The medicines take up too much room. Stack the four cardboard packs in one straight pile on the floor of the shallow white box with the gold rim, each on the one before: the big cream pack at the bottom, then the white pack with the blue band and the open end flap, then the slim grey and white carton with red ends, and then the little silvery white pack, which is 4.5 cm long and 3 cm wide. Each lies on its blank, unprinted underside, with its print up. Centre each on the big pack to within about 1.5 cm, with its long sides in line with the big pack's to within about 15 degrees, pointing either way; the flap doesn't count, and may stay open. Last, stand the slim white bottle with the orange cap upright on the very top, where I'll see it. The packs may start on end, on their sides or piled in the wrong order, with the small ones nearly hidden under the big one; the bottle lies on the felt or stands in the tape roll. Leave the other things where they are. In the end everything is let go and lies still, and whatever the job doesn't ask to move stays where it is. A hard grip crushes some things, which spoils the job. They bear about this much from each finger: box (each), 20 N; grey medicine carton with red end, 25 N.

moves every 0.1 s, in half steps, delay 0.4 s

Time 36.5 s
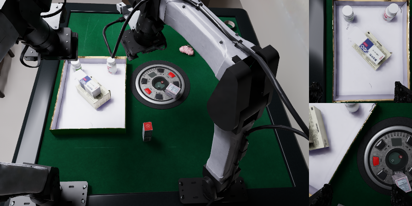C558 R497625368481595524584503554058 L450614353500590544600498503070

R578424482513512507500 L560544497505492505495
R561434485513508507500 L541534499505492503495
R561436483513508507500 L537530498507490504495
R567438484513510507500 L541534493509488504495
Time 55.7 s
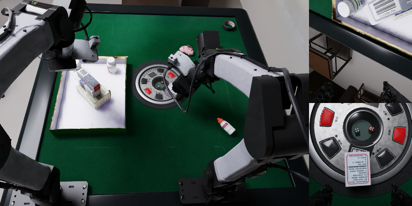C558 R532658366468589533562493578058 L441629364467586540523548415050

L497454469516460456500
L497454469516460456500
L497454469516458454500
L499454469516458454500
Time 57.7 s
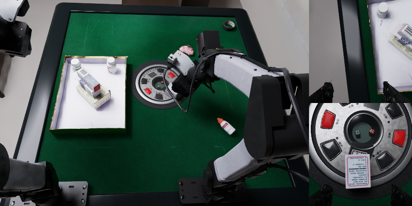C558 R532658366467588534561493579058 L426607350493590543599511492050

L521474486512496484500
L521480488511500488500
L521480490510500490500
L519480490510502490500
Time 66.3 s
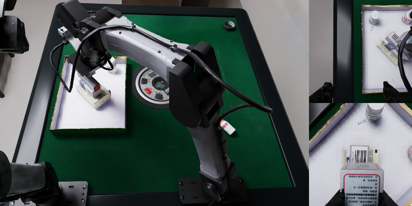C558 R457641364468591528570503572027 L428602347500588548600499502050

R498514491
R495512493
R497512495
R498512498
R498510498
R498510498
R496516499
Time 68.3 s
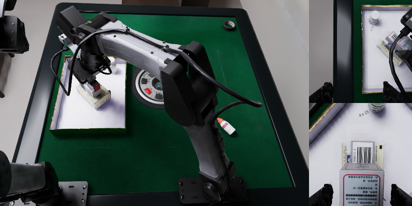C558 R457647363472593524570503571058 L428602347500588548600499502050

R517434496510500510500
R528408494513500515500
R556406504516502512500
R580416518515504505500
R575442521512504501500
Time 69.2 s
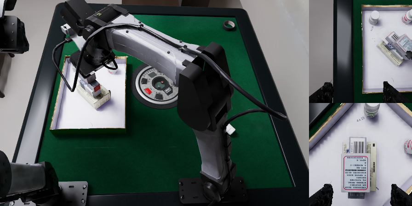C558 R461636363468590529571503570058 L428602347500588548600499502050

R582474516510500490500
R587476513510498490500
R603484515509500488500
R588484511508500490500
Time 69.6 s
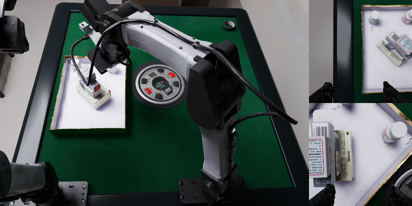C558 R473638368474592530574499567054 L428602347500588548600499502050

R586482511508500490500
R587484503507498487500
R602490502505500485500
R585486503506500489500
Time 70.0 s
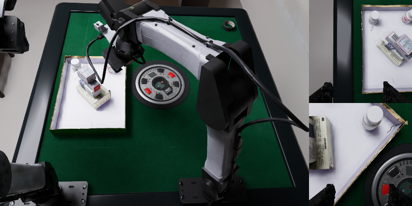C558 R484639371479593531575494566054 L428602347500588548600499502050

R589486497505500487500
R590490491505498487500
R603494488503500484500
R586490490505500487500
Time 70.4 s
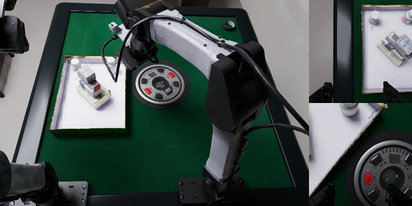C558 R495640373485594532576490565054 L428602347500588548600499502050

R585490488503500486500
R588492481501498486500
R602498473500498484500
R587494478501500488500
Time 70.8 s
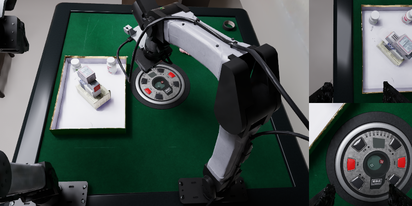C558 R507642373491595531576486563054 L428602347500588548600499502050

R584494473501498486500
R583498469499498485500
R596504462497500485500
R580498471499500487500
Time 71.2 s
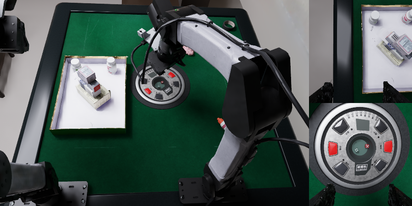C558 R518644372498595530577483562054 L428602347500588548600499502050

R580498464499498487500
R579502458497498485500
R593508449493498484500
R576500462497498487500
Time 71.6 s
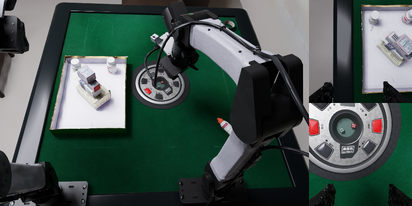C558 R529646370503596528577480561054 L428602347500588548600499502050

R573502457497498487500
R573506449495498487500
R586512437491498486500
R568504452494498489500
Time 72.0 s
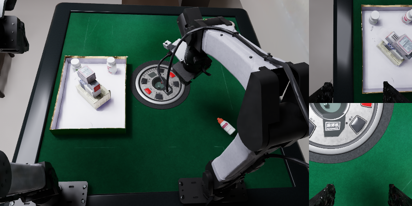C558 R540648366509596525577478560054 L428602347500588548600499502050

R563506446492498488500
R563510438490496488500
R576516425488498487500
R563510438490498488500
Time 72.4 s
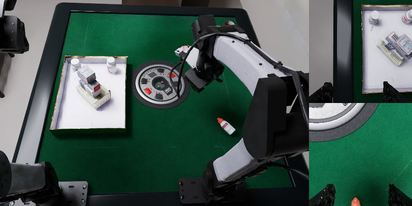C558 R550650360514597521577476559054 L428602347500588548600499502050

R557512437490498490500
R551516436488496489500
R553520428486498491500
R549514435488498491500
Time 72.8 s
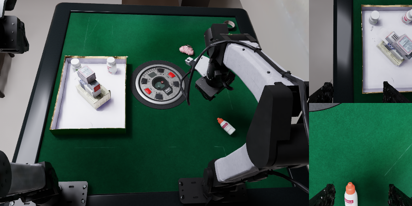C558 R559652354518597516577476559054 L428602347500588548600499502050

R537514445487498493500
R527518451485496495500
R523520454484496497500
R520520455484498497500
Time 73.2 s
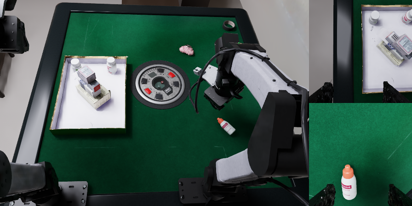C558 R566655347522597511577476560054 L428602347500588548600499502050

R518520455484498497500
R516522456484498497500
R516522456482498498500
R518524457482500498500
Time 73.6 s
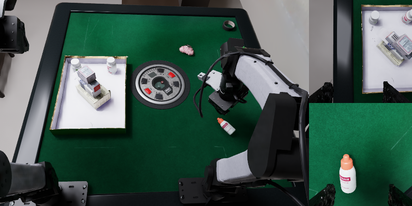C558 R570657344523597507576478561054 L428602347500588548600499502050

R515522458484500498500
R511518459486498499500
R508514463488498499500
R507512467488498497500
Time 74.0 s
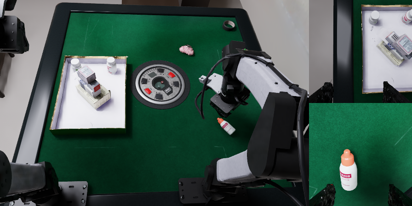C558 R571659342524597504576479561054 L428602347500588548600499502050

R507512467488498497500
R507512467488498497500
R506510473490498500500
R504502480
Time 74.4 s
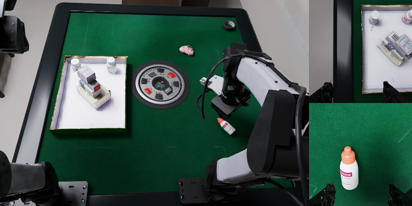C558 R572660341524597502577480561054 L428602347500588548600499502050

R502498490
R499498496
hold
hold
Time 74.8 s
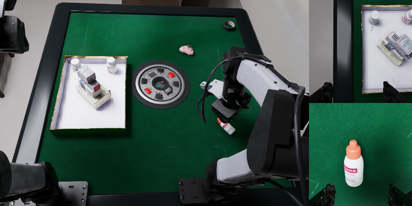C558 R573661337524597498576482562054 L428602347500588548600499502050

hold
hold
hold
hold
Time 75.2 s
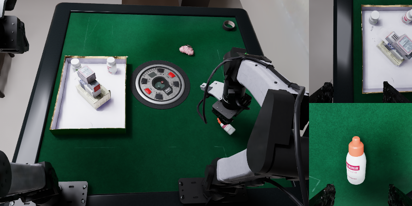C558 R573662336524597497576483563054 L428602347500588548600499502050

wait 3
R504514499492502500500
R509530498483504502500
R511544494475504503500
R511554494471506504500
R510548500474504505495
R511540505479504503495
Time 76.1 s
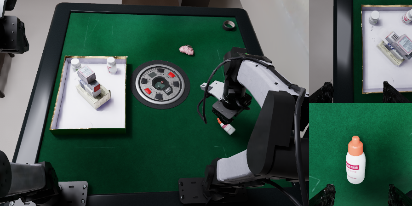C558 R573662336524597497576483563054 L428602347500588548600499502050

R510532512483502502495
R509526516487502503495
R507520516491502502495
R507516514493502503495
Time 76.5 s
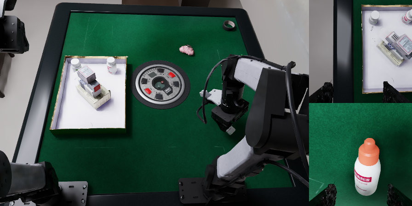C558 R574670332522596480578495562050 L428602347500588548600499502050

R505510515498500502495
R504506517498500502495
R502506517500500500495
R502506517500500500495
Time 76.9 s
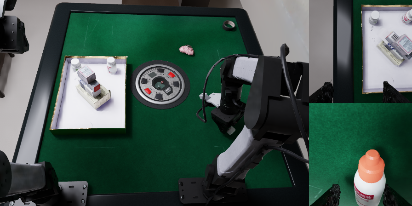C558 R575673332520594473579501561044 L428602347500588548600499502050

R503506515500500502495
R503504513500500502495
R502502511500500500495
R501502506500500500495
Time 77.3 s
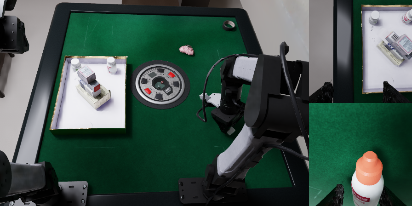C558 R575674332520594472579501561036 L428602347500588548600499502050

R500502502500500500495
R500502502500500500495
R500500502502500500495
R500500502502500500495
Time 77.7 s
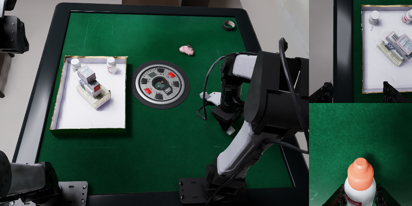C558 R576674334520594471579502561029 L428602347500588548600499502050

R500500502502500500495
R499486504509500498508
R499472506517498498500
R494454517532498495500
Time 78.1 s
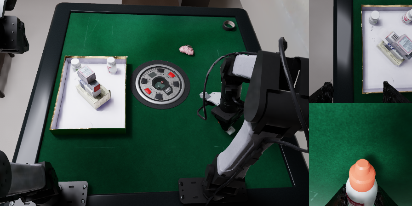C558 R576674334520594471579502561027 L428602347500588548600499502050

R488438526543498493500
R474448543546498496500
R460464559544496497500
R459482556535498500500
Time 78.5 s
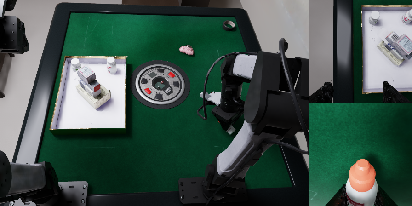C558 R576673335520594474579500561027 L428602347500588548600499502050

R453486563536500502500
R449480573540502505500
R441476583545502508500
R435470588547502510500
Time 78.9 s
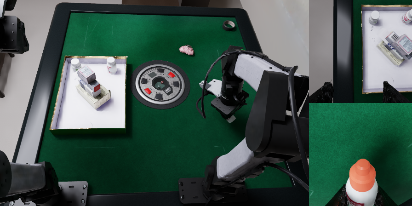C558 R573665342524597494576485563027 L428602347500588548600499502050

R430464593548502513500
R425460596550500515500
R444464576542502513500
R441464571539502517500
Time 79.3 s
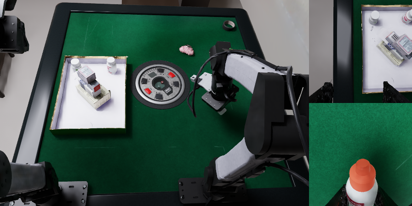C558 R566665349524597506574477563027 L428602347500588548600499502050

R433462571541502519500
R417456580545500520500
R433458569539500517500
R432456569538500521500
